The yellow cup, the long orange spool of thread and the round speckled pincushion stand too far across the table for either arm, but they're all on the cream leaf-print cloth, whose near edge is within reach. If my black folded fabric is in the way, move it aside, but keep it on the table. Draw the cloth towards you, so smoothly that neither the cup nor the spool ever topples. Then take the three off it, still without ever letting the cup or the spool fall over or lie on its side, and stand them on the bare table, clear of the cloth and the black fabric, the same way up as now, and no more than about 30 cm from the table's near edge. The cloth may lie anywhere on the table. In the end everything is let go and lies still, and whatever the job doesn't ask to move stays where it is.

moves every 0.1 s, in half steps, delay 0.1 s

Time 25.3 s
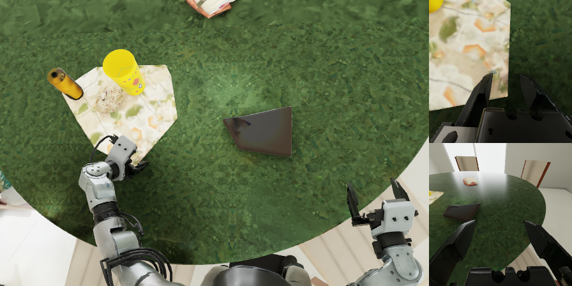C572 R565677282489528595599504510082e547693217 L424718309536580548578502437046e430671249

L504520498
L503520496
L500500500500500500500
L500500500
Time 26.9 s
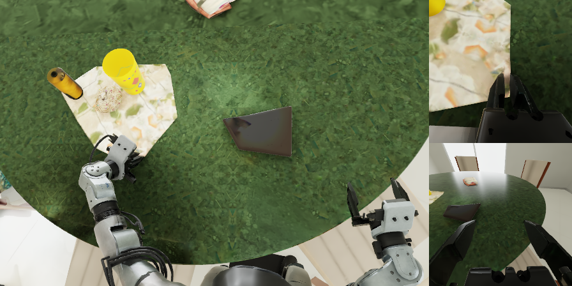C572 R565677282489528595599504510082e547693217 L423718310537579549578503437009e431671249

L502506498
L501506496
L501506496
L509504489
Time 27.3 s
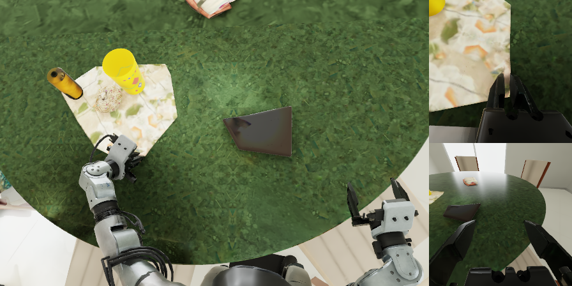C572 R565677282489528595599504510082e547693217 L424718310536579549578503438009e431671249

L516500480
L523498473
L527496472498496496492
L527494474498496496492
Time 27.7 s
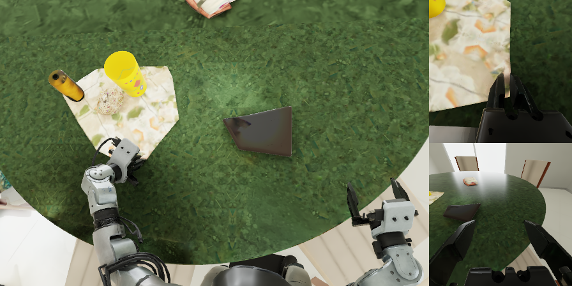C572 R565677282489528595599504510082e547693217 L426718307535579550578505437009e428673243

L522492479
L522492479499496496492
L522494479
L525494477501496496492
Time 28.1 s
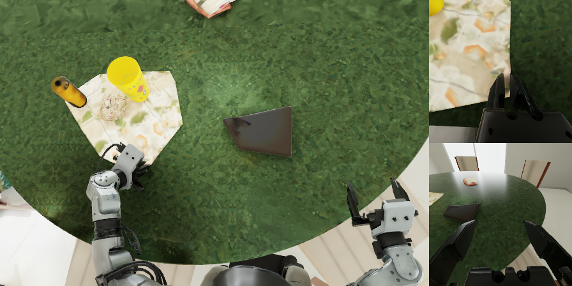C572 R565677282489528595599504510082e547693217 L429718303534580549579504439009e427675238

L525494477
L520494481
L518494482502496498492
L518494480
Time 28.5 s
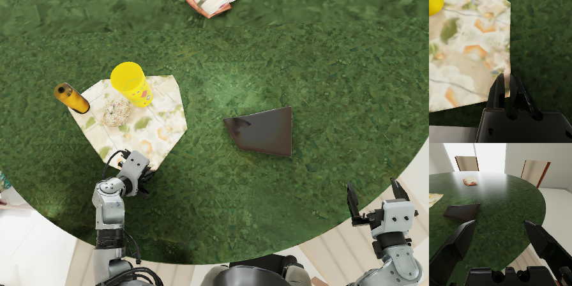C572 R565677282489528595599504510082e547693217 L433718299534580550580503440009e426676233

L521494475500496498492
L521494475500496498492
L518494482
L518494482502496498492
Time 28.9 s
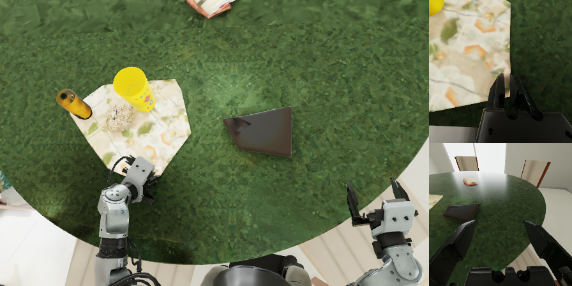C572 R565677282489528595599504510082e547693217 L436718295533580550581503441009e426678229

L518494480
L521494475502496498492
L521494473
L516494480
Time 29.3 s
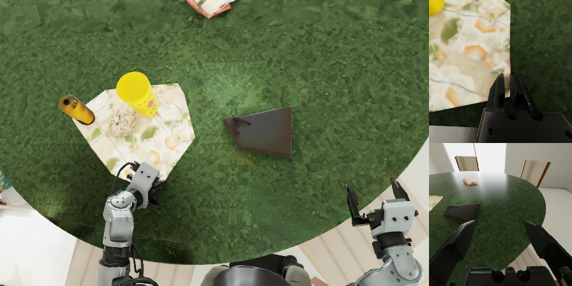C572 R565677282489528595599504510082e547693217 L440718291533579551582503443009e426680226

L514494482500496500492
L516494480
L519496475
L519494475502496500492
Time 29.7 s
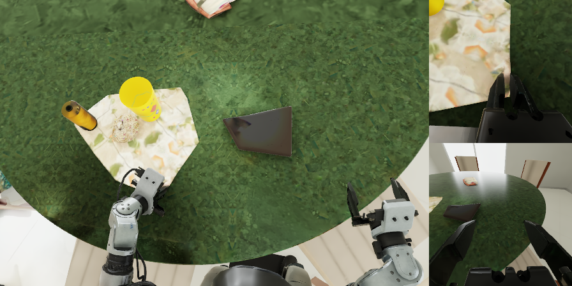C572 R565677282489528595599504510082e547693217 L443718288532580551583503444009e427681223

L516494482
L516494480
L515496478500498500492
L519496475
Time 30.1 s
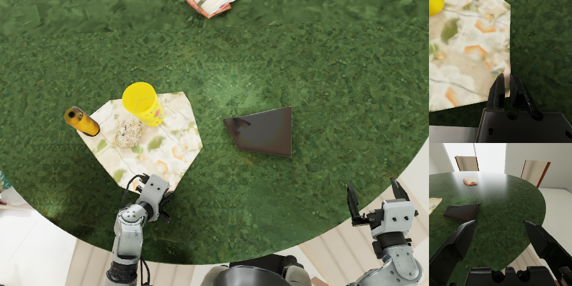C572 R565677282489528595599504510082e547693217 L447718283531579552584503445009e429683219

L521496475500496500492
L516494482
L516494480
L513496478
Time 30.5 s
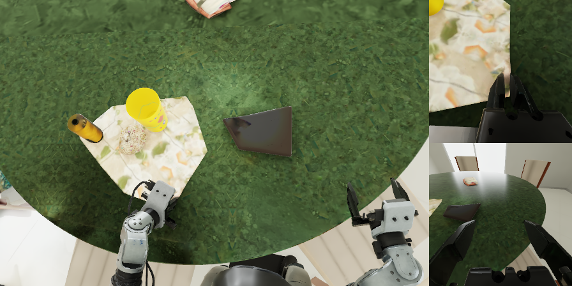C572 R565677282489528595599504510082e547693217 L450718280531580552585502447009e430685217

L517498476502498500492
L517496478
L516496480502496500492
L510496487
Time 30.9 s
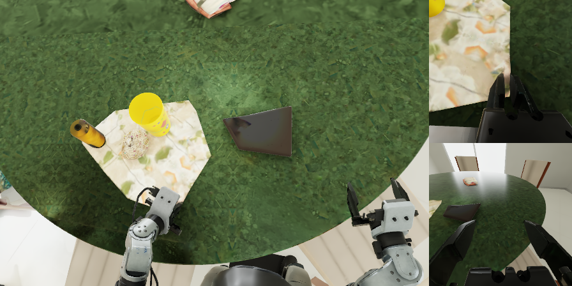C572 R565677282489528595599504510082e547693217 L453718277530579553585502448009e432686214

L508498487
L508500487e495494491
L510500485e495492489
L512498484
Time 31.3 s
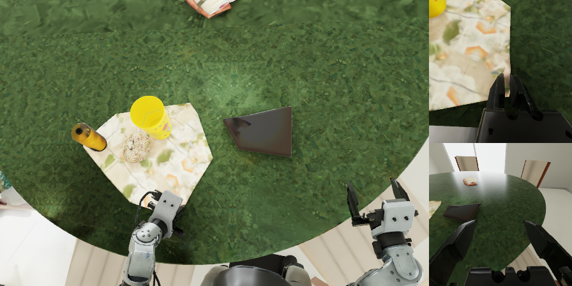C572 R565677282489528595599504510082e547693217 L454718274529579553586503449009e433686213

L511494489
L511496489500498500492
L509500489
L507500489e493492493
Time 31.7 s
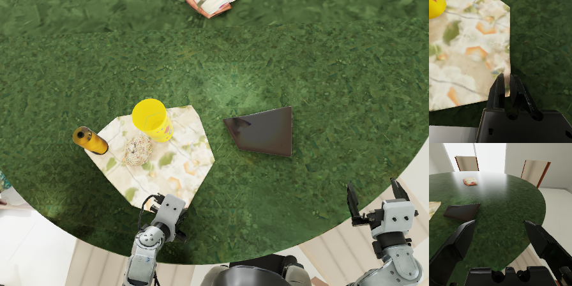C572 R565677282489528595599504510082e547693217 L456717273529579554586503450009e433686211

L507500489e489488491
L509498489
L509498491
L507498491
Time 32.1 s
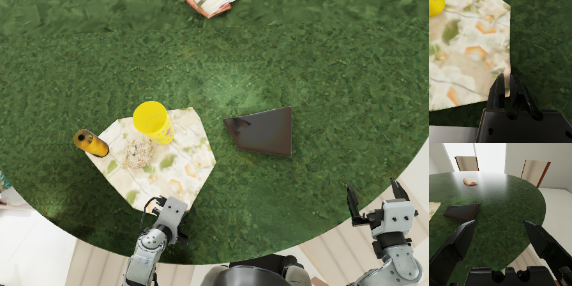C572 R565677282489528595599504510082e547693217 L457717271528580554586503450009e432685211

L507500491
L507500489e489486491
L509500489e487484492
L511498491
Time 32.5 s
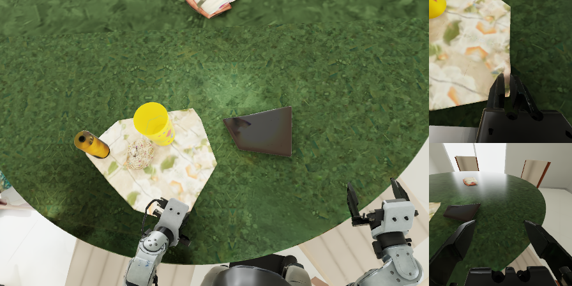C572 R565677282489528595599504510082e547693217 L458717270528580554586504450009e432685209

L509498493500498498492
L507498493
L505500493e489486493
L501500496e487484494
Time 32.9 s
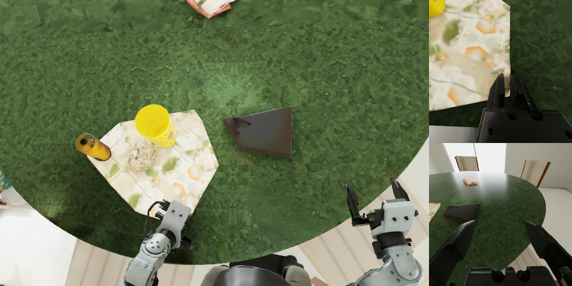C572 R565677282489528595599504510082e547693217 L459717269528580554587503450009e431684209

hold
hold
hold
hold
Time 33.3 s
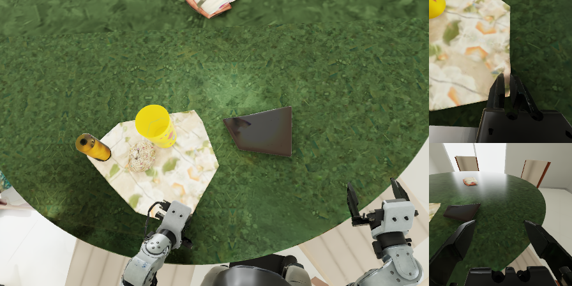C572 R565677282489528595599504510082e547693217 L459717269528580554587504450009e430683209

hold
hold
hold
hold
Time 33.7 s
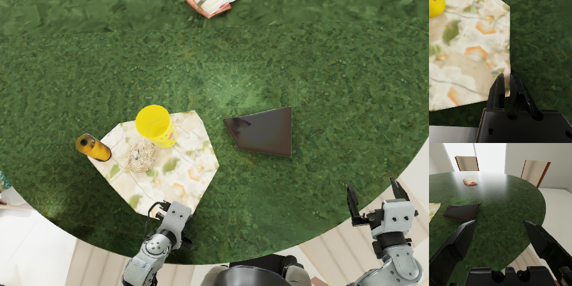C572 R565677282489528595599504510082e547693217 L459717269528579554587503450009e430682209

L498498500500500500540
L498498500500500500540
L498498500500500500540
L500498500500500500540e486482500
L498476500500500500532e481482512
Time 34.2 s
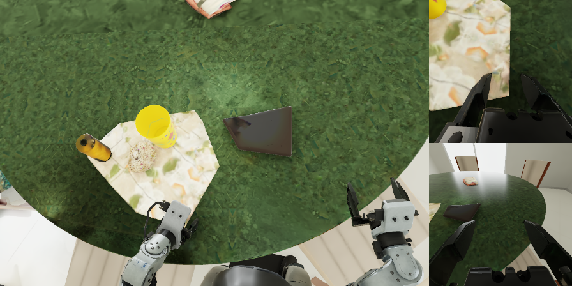C572 R565677282489528595599504510082e547693217 L459717269528580554587503450057e430682209

L501450504502500498518
L491454507502498498505
L481472508502498498500
L469488512e475460491
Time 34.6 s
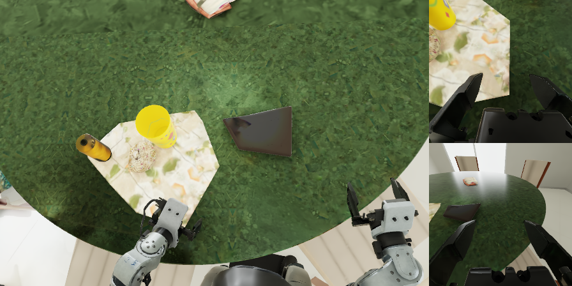C572 R565677282489528595599504510082e547693217 L459711270529579555587503450081e427680212

L468488518e475456491
L469484526506496499500
L473484528507494495500
L467486526508494499500
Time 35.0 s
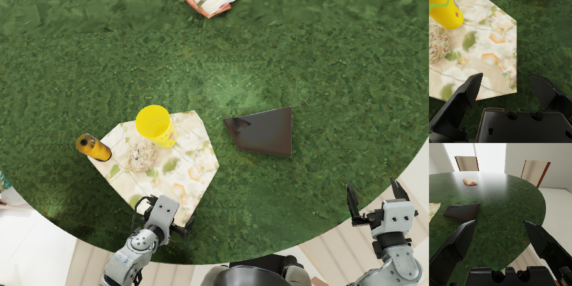C572 R565677282489528595599504510082e547693217 L454709272529578555587501451081e424674211

L472488520504494501500
L472490520504496501500
L470492520504496499500e490478497
L467492522506496499500e489476495
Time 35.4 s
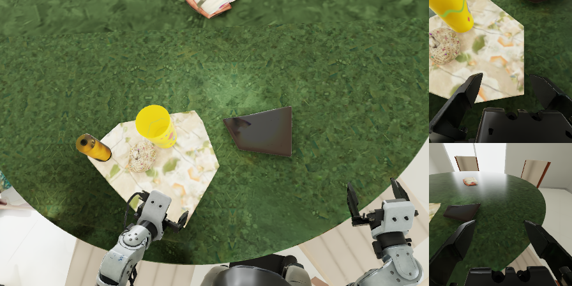C572 R565677282489528595599504510082e547693217 L450708274529577556588501453081e423673211

L465488525508494499500
L465488527508494499500
L463488525506496499500
L463490525506496501500
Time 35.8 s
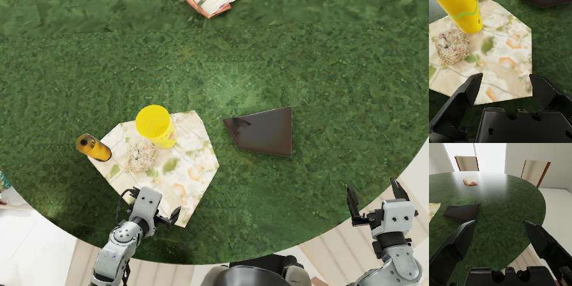C572 R565677282489528595599504510082e547693217 L445707277529576558589501455081e422670211

L463490525506496501500
L463490525506494501500
L463490525504494501500
L463488523506496499500
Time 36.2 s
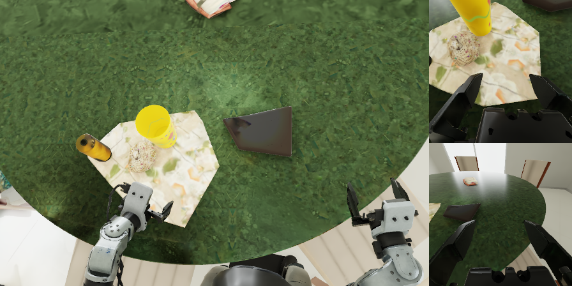C572 R565677282489528595599504510082e547693217 L439707281528575560590501457081e421668212

L463488525506496499500
L463486525506496501500
L463488525506494501500
L465488525506496501500
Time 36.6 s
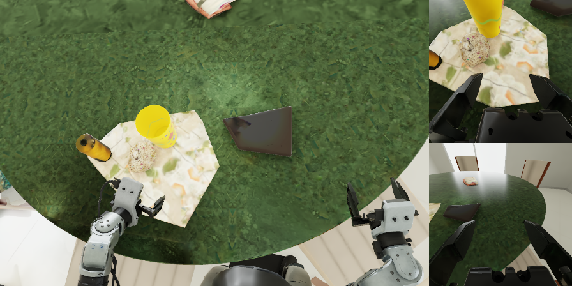C572 R565677282489528595599504510082e547693217 L434706284528573562591500458081e420667213

L465488525506496499500
L465490525506496501500
L465490525506496499500
L467490524506496501500
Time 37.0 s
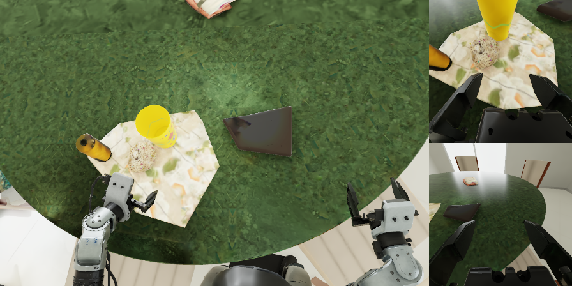C572 R565677282489528595599504510082e547693217 L430705287528572564592500460081e420666215

L467490522504496501500
L470490520504496501500
L472490520504496499500
L474490519506496499500
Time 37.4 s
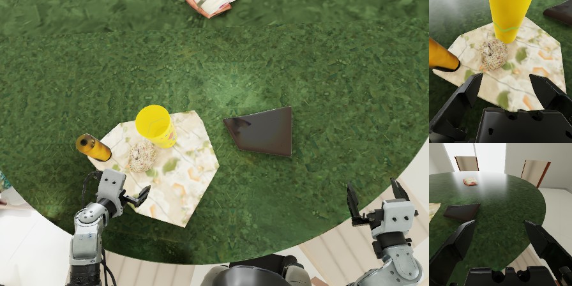C572 R565677282489528595599504510082e547693217 L425704290527571565592500462081e419666217

L476490517
L478490515
L480490515
L484490514
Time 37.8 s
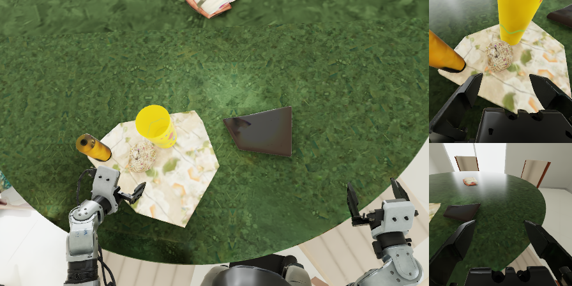C572 R565677282489528595599504510082e547693217 L422704292527570566593499463081e419666219

L490494513
L494498513
L496498515
L496498515
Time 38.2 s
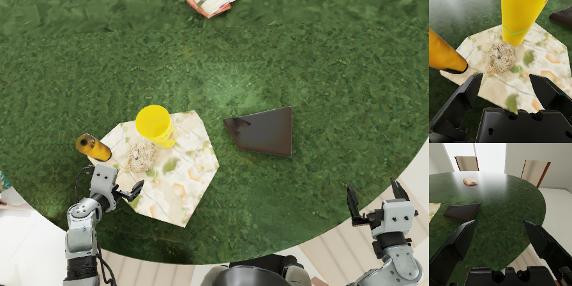C572 R565677282489528595599504510082e547693217 L421705294527570566593499463081e419666221

L496498515
L496498513
L496498513504498503500
L496498513
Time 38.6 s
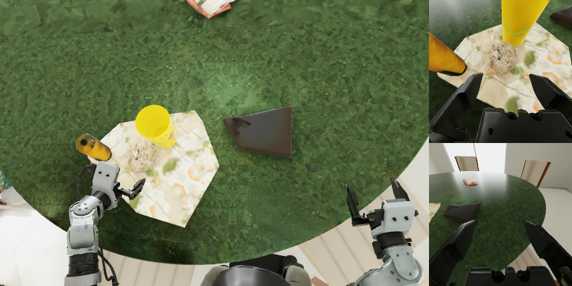C572 R565677282489528595599504510082e547693217 L422706295528570566593499463081e419666222

L496496515
L496498513
L496498513
L496498513
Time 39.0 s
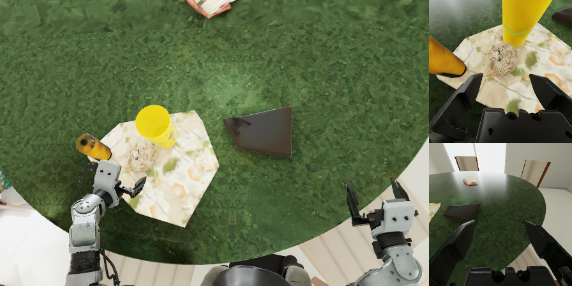C572 R565677282489528595599504510082e547693217 L422707296527570566593499463081e420667223

L496498513
L493496511
L493494509
L495492509
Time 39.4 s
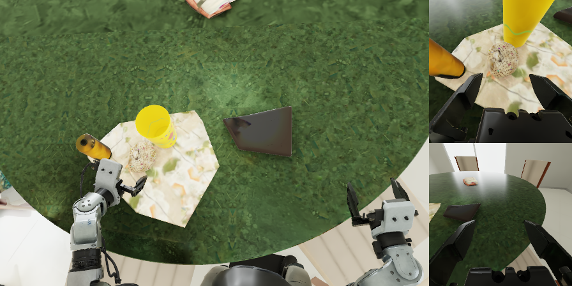C572 R565677282489528595599504510082e547693217 L422708297527570566593499463081e420667224

L495490509
L495490507
L495490507
L497490506
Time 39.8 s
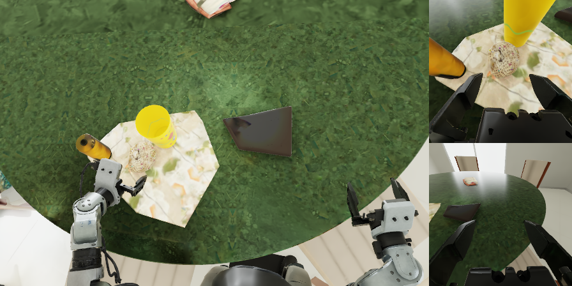C572 R565677282489528595599504510082e547693217 L422708297527570567593500463081e420667224

L499492504
L498496502
hold
hold
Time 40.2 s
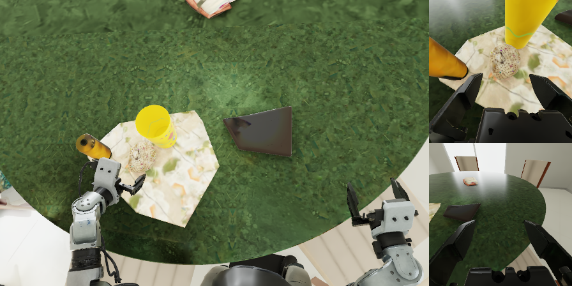C572 R565677282489528595599504510082e547693217 L421707298526569568593501464081e420667225

hold
L505506509
L509512521
L507518521
L504524518
L504524514
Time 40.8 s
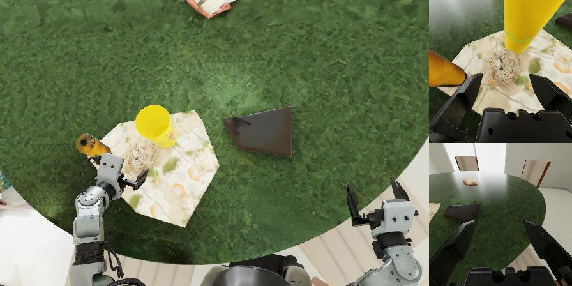C572 R565677282489528595599504510082e547693217 L423708302526568568593501463081e420668227

L506524515
L505524511
L505520505
L502518504
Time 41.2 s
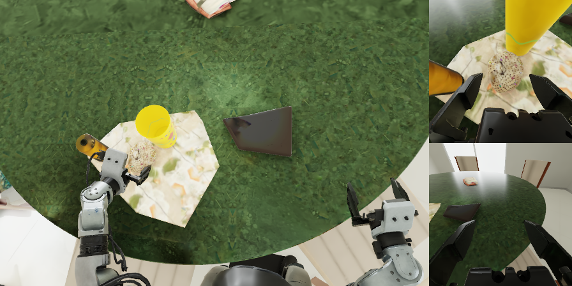C572 R565677282489528595599504510082e547693217 L424710305526568568593501463081e422669231

L505518507
L505518509
L505518507
L505518505
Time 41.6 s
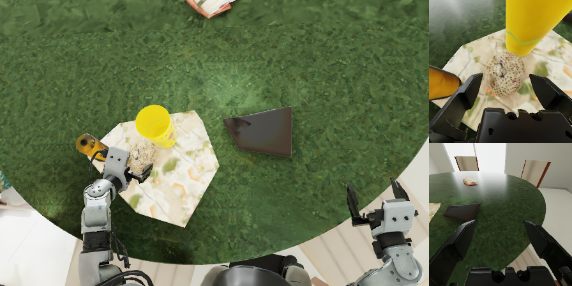C572 R565677282489528595599504510082e547693217 L424712307526569568593501463081e422670232

L505516505
L505516505
L502512504
L504512501
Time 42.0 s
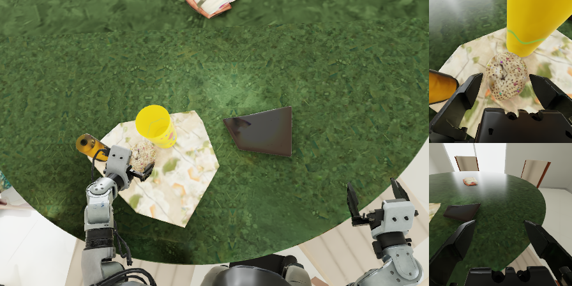C572 R565677282489528595599504510082e547693217 L425713308526569568593501464081e423671234

L504510501
L507510505
L507512505
L507512505
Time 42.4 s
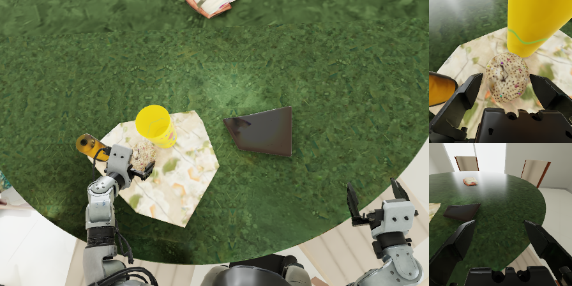C572 R565677282489528595599504510082e547693217 L425714309525569568593502464081e424672235

L506512503
L507512505
L507512505
L507512505
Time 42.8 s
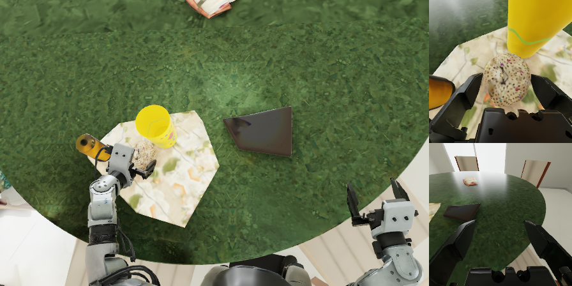C572 R565677282489528595599504510082e547693217 L425716310525569568593502464081e424672236

L506512503
L506510501
L506506499
L506504499
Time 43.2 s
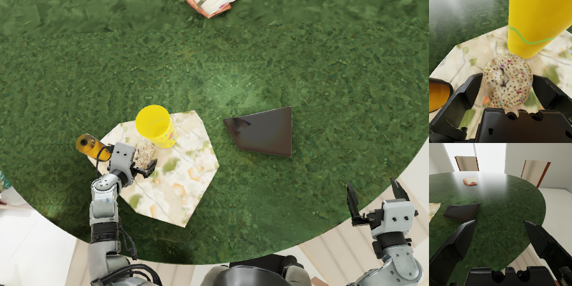C572 R565677282489528595599504510082e547693217 L426717310525569568593502464081e425673237

L506504499
L506504499
L504504499
hold
hold
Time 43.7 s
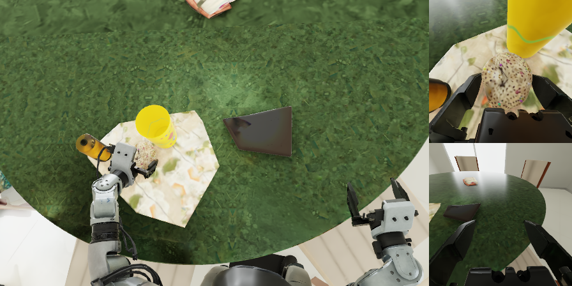C572 R565677282489528595599504510082e547693217 L426717310526569567593501463081e425673237

hold
hold
L500500502500500498466
L500500500500500500466
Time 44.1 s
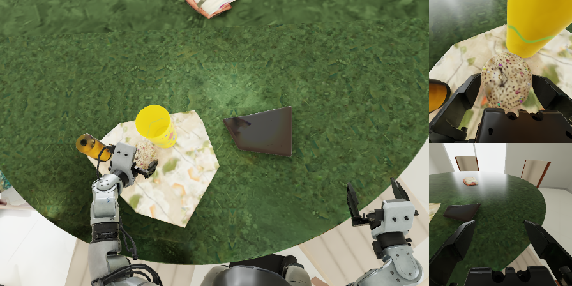C572 R565677282489528595599504510082e547693217 L426717310526569567593501463077e425673237

L500500500500500500475
L500500500500500500477
L500500500500500500477
L500500500500500500477
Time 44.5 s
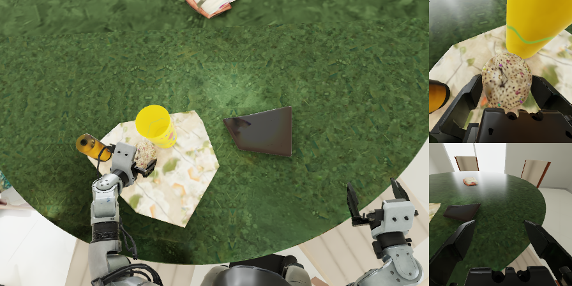C572 R565677282489528595599504510082e547693217 L426717310526569567593501463072e425673237

L500494500
L500486500
L500472500
L498460500
L500468500
L500482500
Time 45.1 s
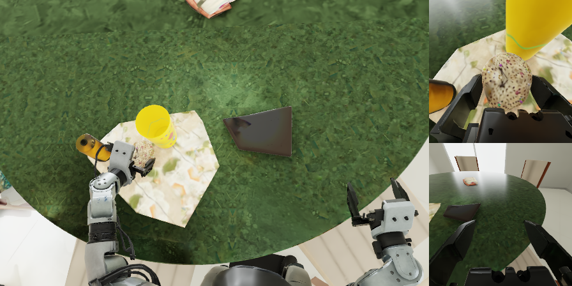C572 R565677282489528595599504510082e547693217 L426713310526569567593501463072e424671237

L500494502
L498494502
L498496500
L498496500
hold
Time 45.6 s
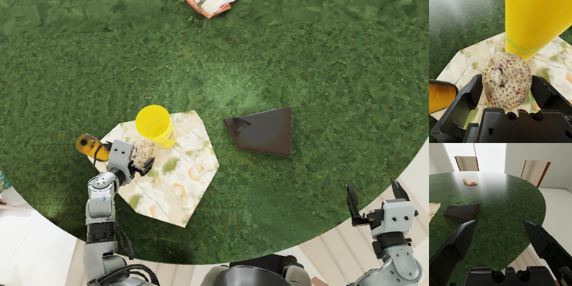C572 R565677282489528595599504510082e547693217 L426712310526569567593501463072e424671237

hold
hold
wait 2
L497500488500498500490
L491500479
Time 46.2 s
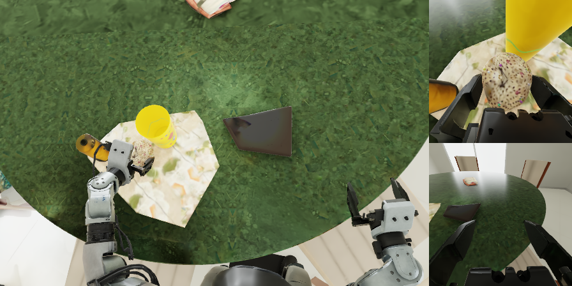C572 R565677282489528595599504510082e547693217 L426712310526569567593501464071e423670236

L489498473500496500490
L492492485
L494492483
L491494479502498500490
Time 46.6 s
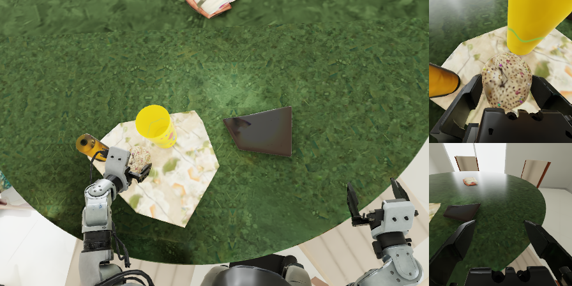C572 R565677282489528595599504510082e547693217 L424712306525570567594501465071e422670232

L489496473
L489492475504496499490
L489492475504496499490
L489494475504496498490
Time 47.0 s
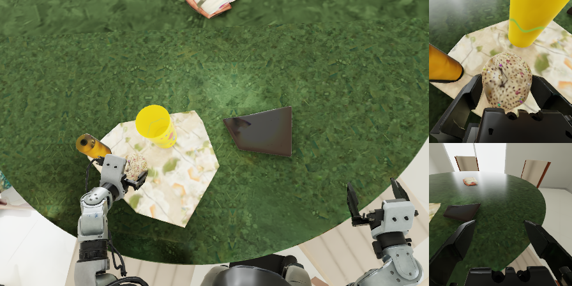C572 R565677282489528595599504510082e547693217 L422712300523571567594501467071e421669227

L492494483
L490496483
L487496479504498499490
L483500474
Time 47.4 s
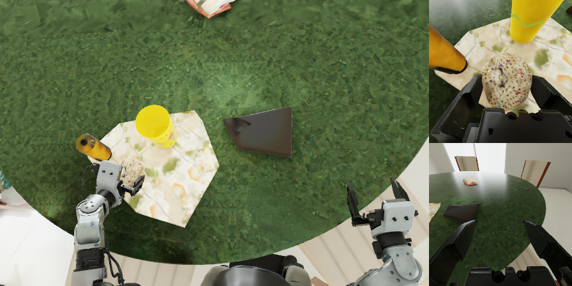C572 R565677282489528595599504510082e547693217 L419712297522570568595501469071e420669223

L483496474504496499490
L481496476
L481498474502496500490
L481498474
